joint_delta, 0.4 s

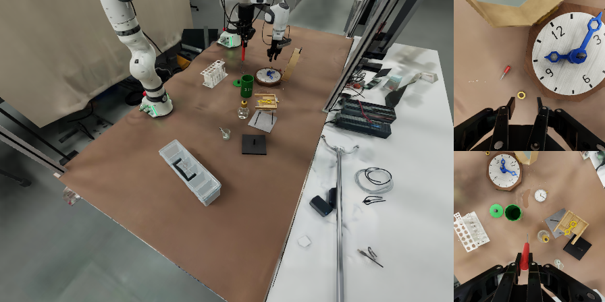R joints 34 -5 -2 -105 0 100 -28, 448 -226 409, 0 0 -100, 88 -48 0, 16. L joints -28 15 1 -131 1 146 3, 474 290 88, -1 0 -100, -49 -87 0, 44. Camera 852 -1125 857, -29 49 -82, 88 48 -2

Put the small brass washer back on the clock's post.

R451408454377485536487484 L510516511465492555482499
